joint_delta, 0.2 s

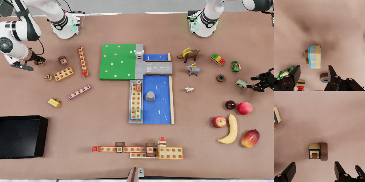R joints 18 -9 -35 -158 -27 132 19, 283 -657 88, -32 -21 -92, -16 -95 27, 80. L joints -4 37 38 -104 -32 101 -4, 464 740 75, -29 -41 -87, 81 -59 1, 61. Camera 855 34 1047, -33 -1 -94, 0 100 -2

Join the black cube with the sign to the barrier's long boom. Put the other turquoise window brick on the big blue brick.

R492514496492477530520501 L500504502504502499498499
